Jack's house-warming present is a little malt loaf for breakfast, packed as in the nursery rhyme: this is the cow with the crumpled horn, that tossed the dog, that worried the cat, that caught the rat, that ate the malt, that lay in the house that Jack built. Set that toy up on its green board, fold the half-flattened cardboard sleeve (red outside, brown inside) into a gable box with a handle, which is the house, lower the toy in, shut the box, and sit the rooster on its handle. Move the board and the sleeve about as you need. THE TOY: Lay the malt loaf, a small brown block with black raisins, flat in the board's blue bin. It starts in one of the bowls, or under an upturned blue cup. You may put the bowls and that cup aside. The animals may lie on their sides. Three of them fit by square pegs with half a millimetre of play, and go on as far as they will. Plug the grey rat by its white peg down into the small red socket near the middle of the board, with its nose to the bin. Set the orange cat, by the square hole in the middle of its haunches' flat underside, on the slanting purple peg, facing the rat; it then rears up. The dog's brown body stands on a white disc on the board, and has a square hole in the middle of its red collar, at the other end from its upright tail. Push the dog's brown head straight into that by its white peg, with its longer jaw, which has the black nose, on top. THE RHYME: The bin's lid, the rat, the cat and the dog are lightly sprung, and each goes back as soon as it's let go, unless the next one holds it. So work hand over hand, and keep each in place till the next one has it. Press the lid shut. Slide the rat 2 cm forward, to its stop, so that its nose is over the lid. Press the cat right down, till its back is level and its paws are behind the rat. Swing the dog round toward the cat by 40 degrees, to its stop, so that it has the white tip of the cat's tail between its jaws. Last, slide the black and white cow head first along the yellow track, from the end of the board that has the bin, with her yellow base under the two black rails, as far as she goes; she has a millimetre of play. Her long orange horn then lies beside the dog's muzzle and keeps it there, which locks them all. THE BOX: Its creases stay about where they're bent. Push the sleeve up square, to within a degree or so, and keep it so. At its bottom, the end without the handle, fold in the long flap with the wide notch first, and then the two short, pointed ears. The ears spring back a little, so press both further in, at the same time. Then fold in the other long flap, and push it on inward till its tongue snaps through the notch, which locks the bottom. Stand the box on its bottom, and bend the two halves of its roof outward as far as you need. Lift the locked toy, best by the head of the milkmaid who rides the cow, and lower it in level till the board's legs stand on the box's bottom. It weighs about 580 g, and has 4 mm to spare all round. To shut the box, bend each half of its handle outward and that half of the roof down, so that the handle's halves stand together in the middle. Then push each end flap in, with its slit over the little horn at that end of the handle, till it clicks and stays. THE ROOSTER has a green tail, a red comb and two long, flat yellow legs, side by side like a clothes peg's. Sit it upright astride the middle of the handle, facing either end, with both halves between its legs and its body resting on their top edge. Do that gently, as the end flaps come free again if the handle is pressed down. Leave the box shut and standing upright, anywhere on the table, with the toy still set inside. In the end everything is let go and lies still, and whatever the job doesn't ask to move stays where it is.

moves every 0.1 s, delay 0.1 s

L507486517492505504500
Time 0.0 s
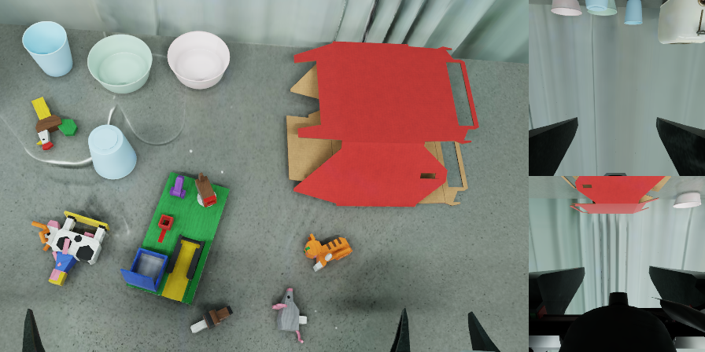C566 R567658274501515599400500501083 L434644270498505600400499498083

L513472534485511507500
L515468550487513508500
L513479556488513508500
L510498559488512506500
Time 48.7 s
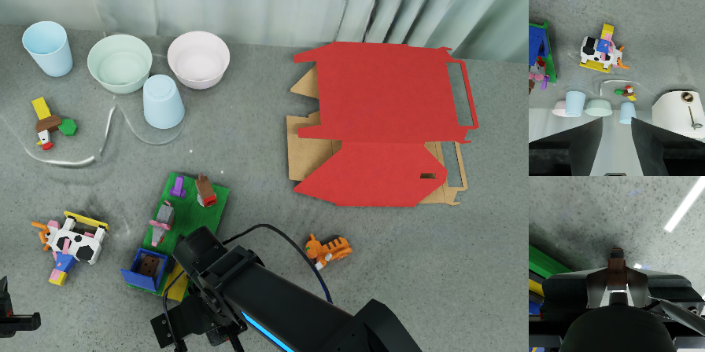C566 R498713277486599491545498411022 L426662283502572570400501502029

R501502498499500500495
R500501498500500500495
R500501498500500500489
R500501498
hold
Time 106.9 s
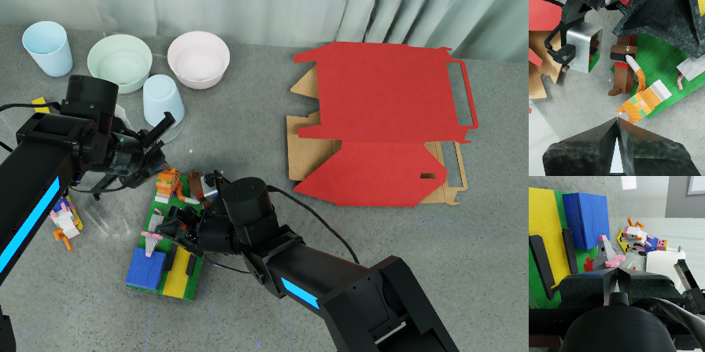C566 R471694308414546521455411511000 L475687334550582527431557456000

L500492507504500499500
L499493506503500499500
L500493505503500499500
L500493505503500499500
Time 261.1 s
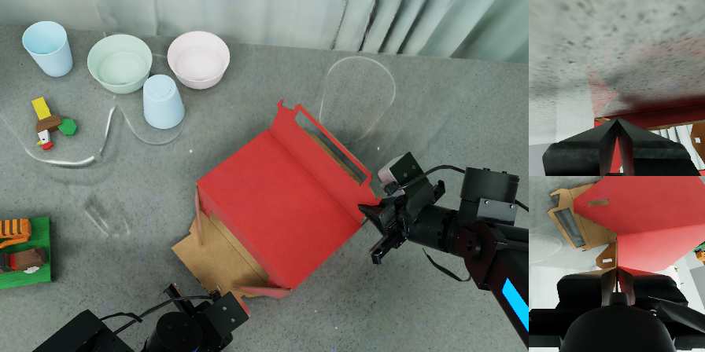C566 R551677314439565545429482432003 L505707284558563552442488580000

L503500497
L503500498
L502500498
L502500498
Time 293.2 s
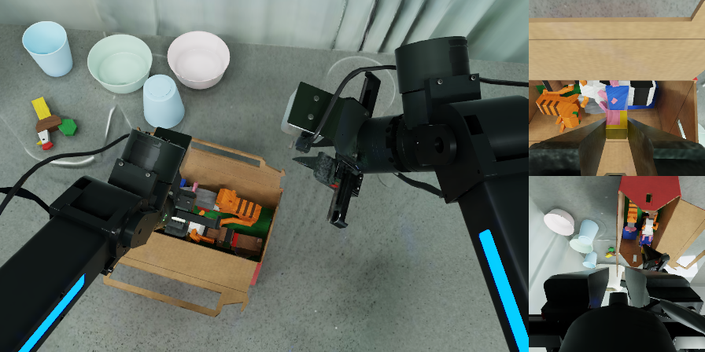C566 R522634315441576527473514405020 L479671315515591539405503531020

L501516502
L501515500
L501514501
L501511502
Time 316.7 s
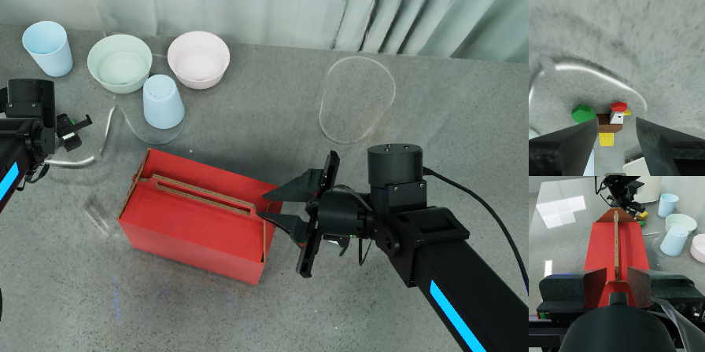C566 R511659310418551526530499595026 L417704352478588543412502452039

L496513505
L497509504
L499506505
L499505505
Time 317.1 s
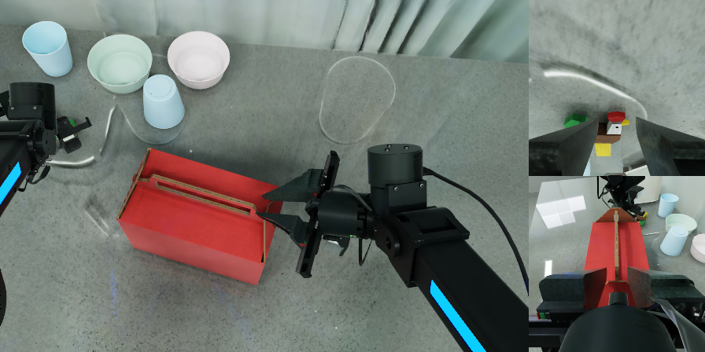C566 R511659310418551526530499595026 L416709353478588542413501451039

L499506505
L499507504
L499505503
L500503503500501500486
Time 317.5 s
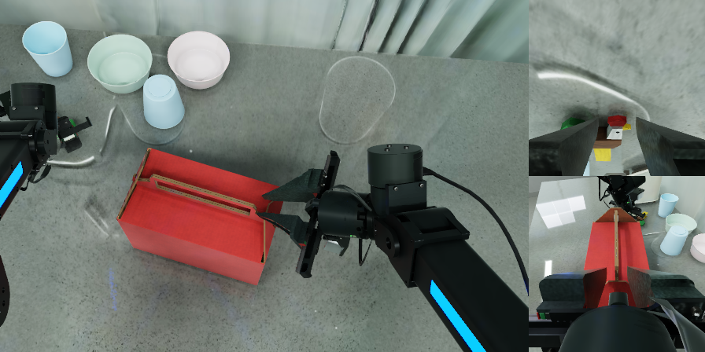C566 R511659310418551526530499595026 L415711354478588542413501451039

L500501503500501500486
L501501501500501500475
L501502499499501500482
L501502499499501500490
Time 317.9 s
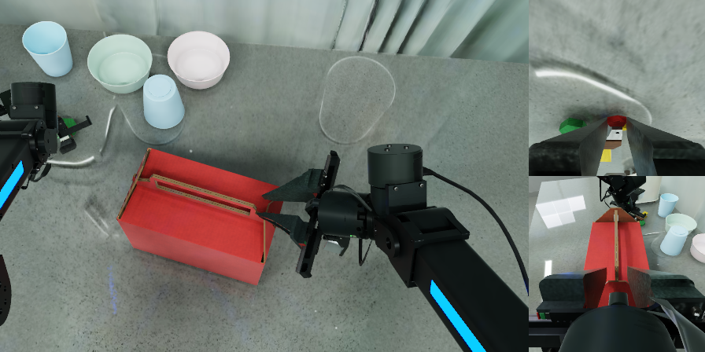C566 R511659310418551526530499595026 L415711355478588543413501451019

L501502499499501500491
L501501499499501500491
L501501499499501500491
L501501499
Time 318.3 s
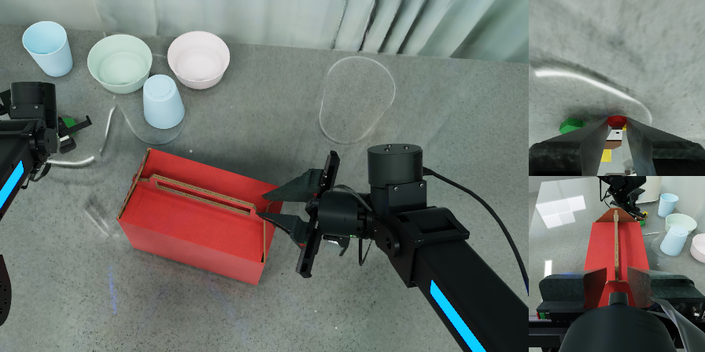C566 R511659310418551526530499595026 L415711355478588543412501452019

L501501499
L501501499
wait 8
L501486500
R500500499 L501472500
L504457501500504502490
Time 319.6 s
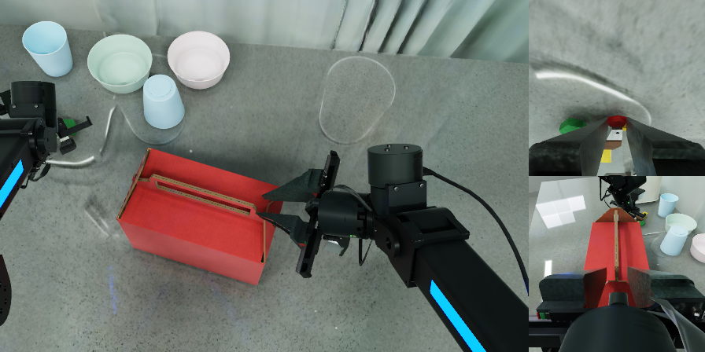C566 R511659310418551526530499595026 L415710353479590539412500453019

L506443506503507504490
L518439509503519510490
L527443507502529515490
L532448505501535518490
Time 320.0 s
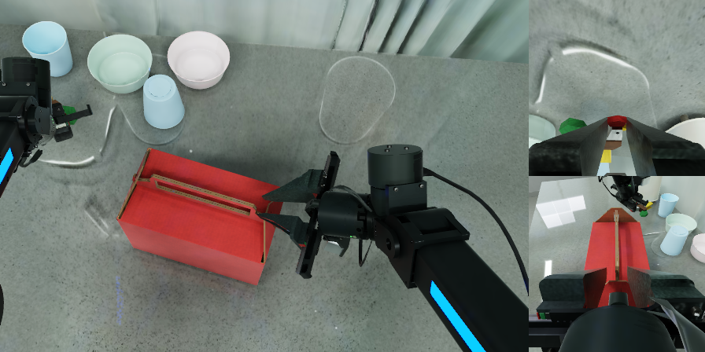C566 R511659310418551526530499595026 L420694355480588542406494467019

L533450504501537519490
L531451503501536520490
L530452502502535521490
R492504502 L531455500502535521490
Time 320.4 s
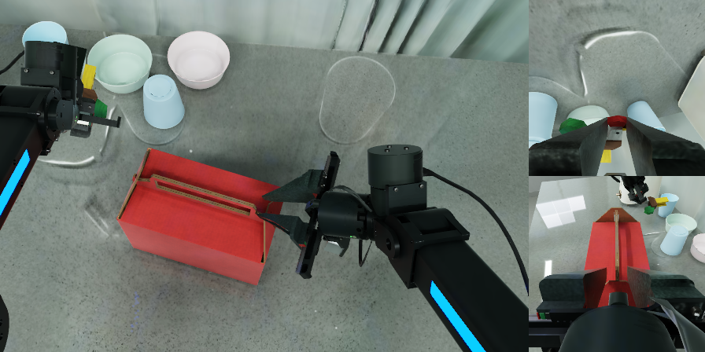C566 R511659310418551526530499595026 L434678356483585549405473513019

R484509504 L531457499503535521490
R481511505 L531457497504535522490
R483510506 L531457496505535522490
R490506505 L532458496506535523490
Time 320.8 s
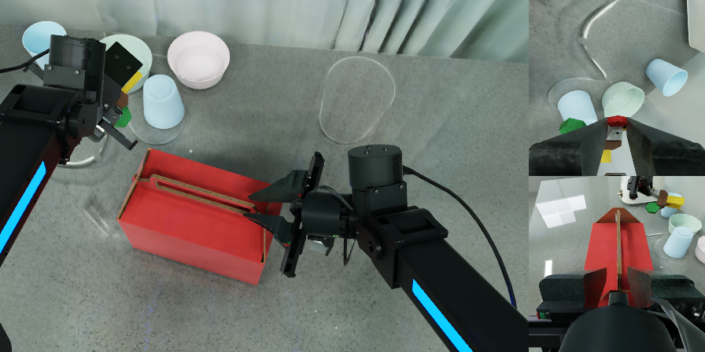C566 R505662311418551526530499595026 L448666353486582555430453553019

R495503504 L531459495506534523490
R499500503 L530460493507533523490
R499499502 L530461491507533523490
R499499502500500501484 L530461490508533523490
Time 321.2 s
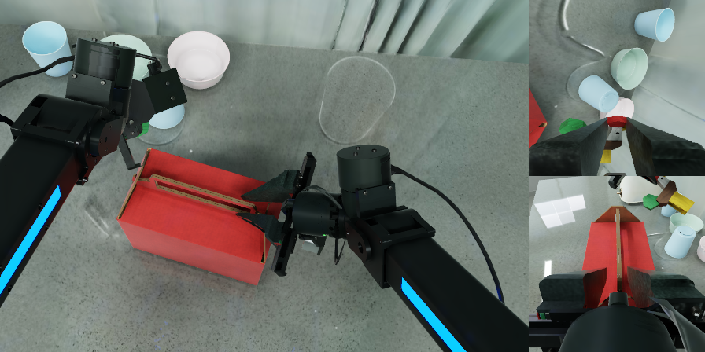C566 R503664312418551526530500595026 L463654348492577563481437575019

R499499502500500501484 L529463489509532524490
R500499502500500501481 L529465487509532524490
R500498501500499500489 L528465486510532525490
L527466484511531525490
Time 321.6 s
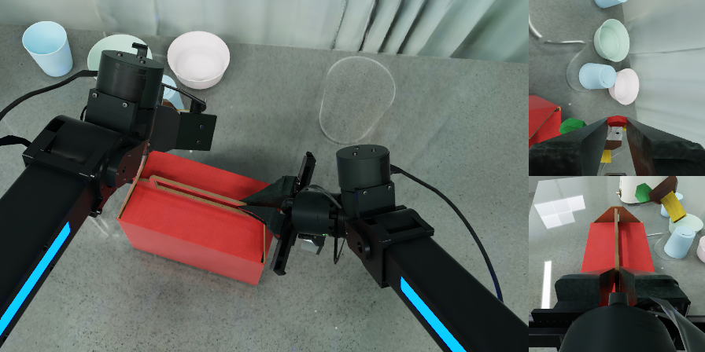C566 R503664312418551526530500595005 L475646341498572569532435569019

L526467483511530525490
L525469482512530525490
L524471481513530526490
L523472480513529526490
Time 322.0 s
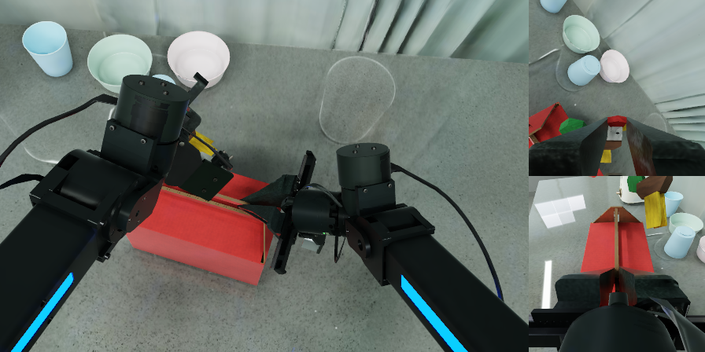C566 R503664312418551526530500595005 L484640333504566575570445545019

L523473479514529526490
L521477477515528526490
L520481476516527526490
L519483476517527526490
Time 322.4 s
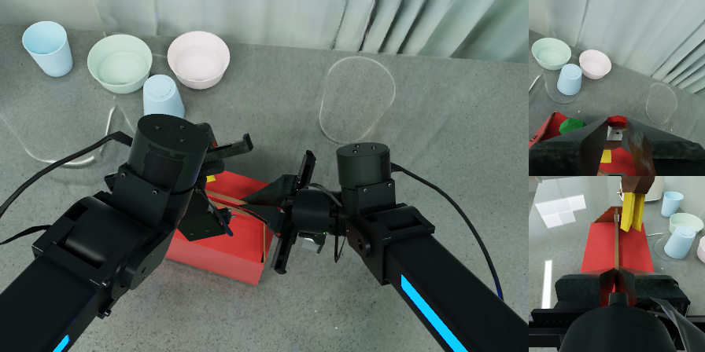C566 R503664312418551526530500595005 L493637322513560579595470507019

L518483476518527526490
L512493484515519519490
L508504492511511511490
L503501499507504504490
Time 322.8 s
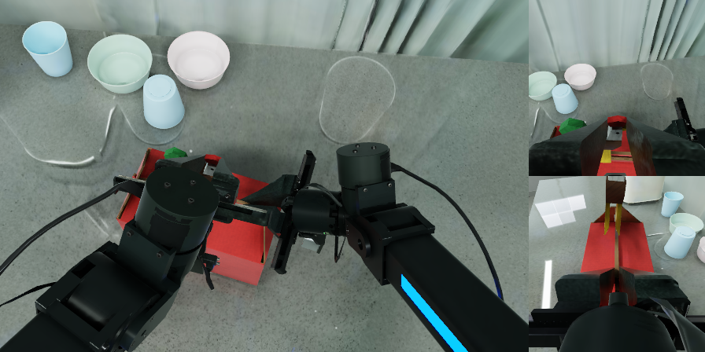C566 R503664312418551526530500595005 L498639313521554582597499475019

L501492501505501500490
L499491501503500499490
L499491501503499499490
L499491501503499498490
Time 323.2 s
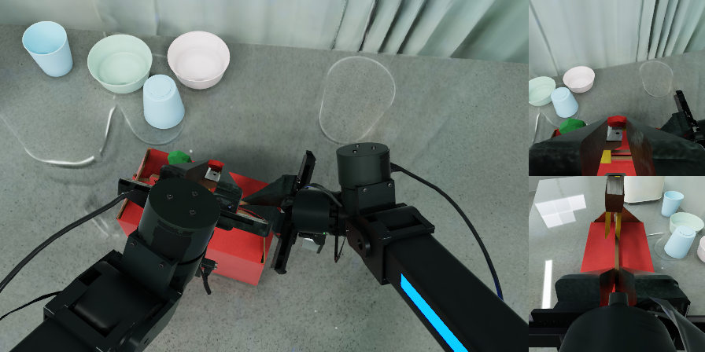C566 R503664312418551526530500595005 L499640312522552582596503472019

L499491501503499498490
L499492501
L499493501
L499496501
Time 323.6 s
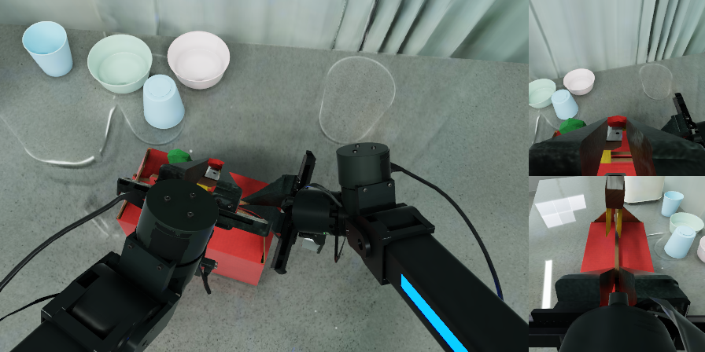C566 R503664312418551526530500595005 L499639312523550584596503472019

L499498501
hold
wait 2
L499500500503498499490
L499500500507497497490
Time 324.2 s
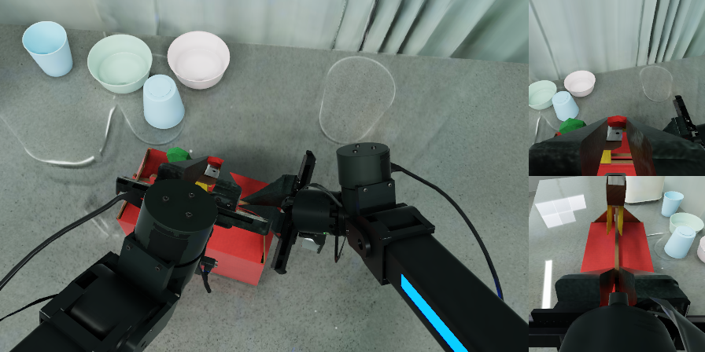C566 R503664312418551526530500595005 L498638313522549584596503473019

L500501500506498497490
L501500501504499498490
L501502501
L502506500
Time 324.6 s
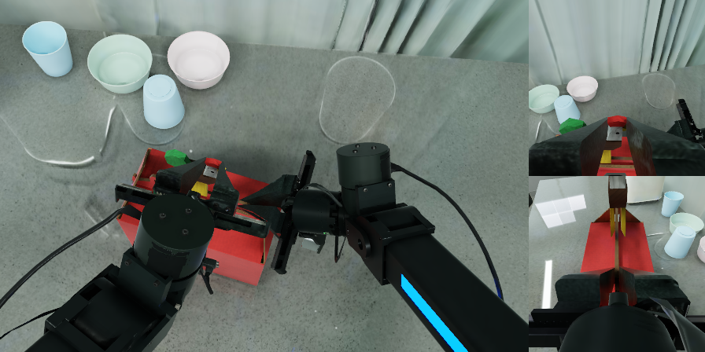C566 R503664312418551526530500595005 L498639313521543588597502476019

L502508500
L502506500
L501504500
L501502500
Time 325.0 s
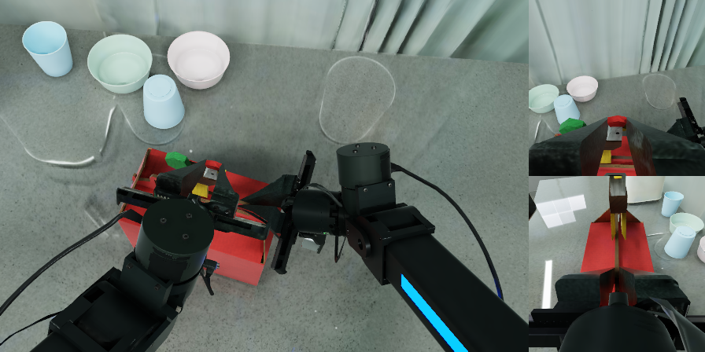C566 R503664312418551526530500595005 L498641313521543588597502476019

L501502500
L501502500
L501502500
L501502500
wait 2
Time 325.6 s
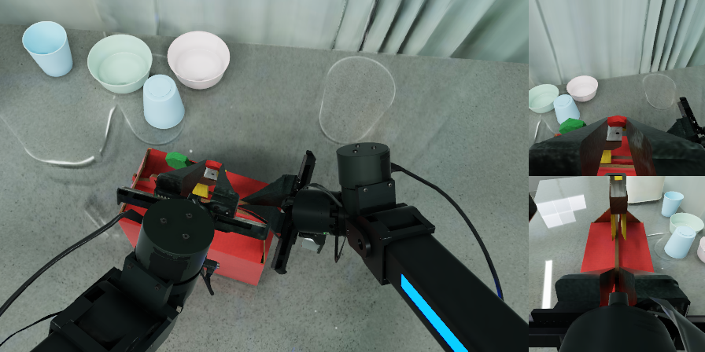C566 R503664312418551526530500595005 L498641313521543588597502476019

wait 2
L500502498500502500490
L499505497500504499490
L499508498500503500490
L500508499
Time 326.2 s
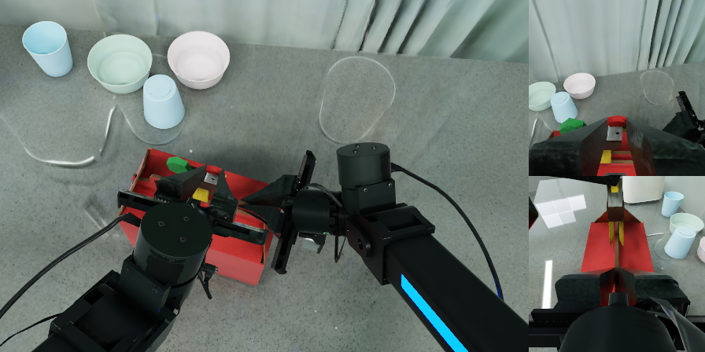C566 R503664312418551526530500595005 L498644312523544587596501473019

L501509500
L500511500
L500508500
L500506501
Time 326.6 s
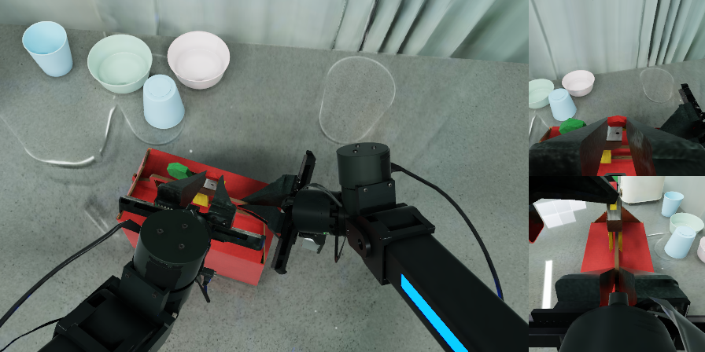C566 R503664312418551526530500595005 L498647312524544587596501473019

L500507501
L500505501
L500505500
L500505500
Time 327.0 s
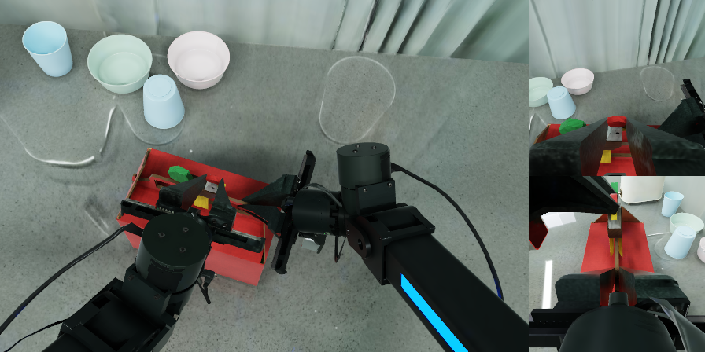C566 R503664312418551526530500595005 L498650312524543587596501473019

L499505500
L500502501
hold
hold
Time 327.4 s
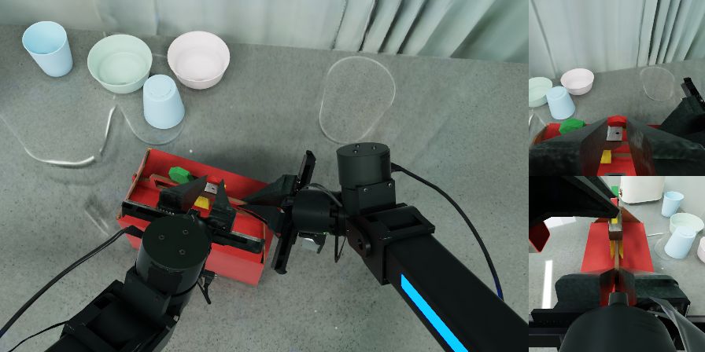C566 R503664312418551526530500595005 L498651312524543587596501473019

hold
hold
hold
hold
hold
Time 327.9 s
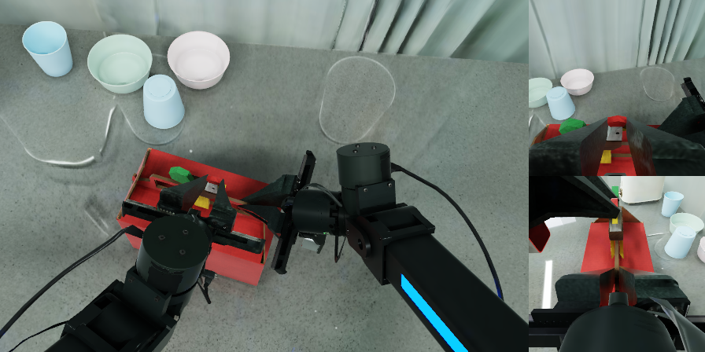C566 R503664312418551526530500595005 L498651312524543587596501473019

L499501500500501500514
L499500500
L499500500500500499510
hold
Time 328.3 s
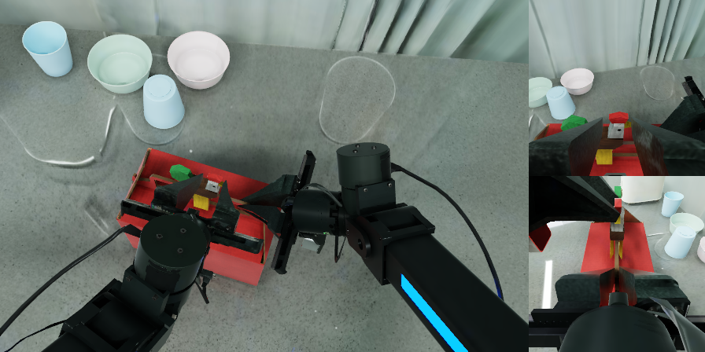C566 R503664312418551526530500595005 L498651312524543587596501472031

hold
hold
L501498500
L498493490
L494489479
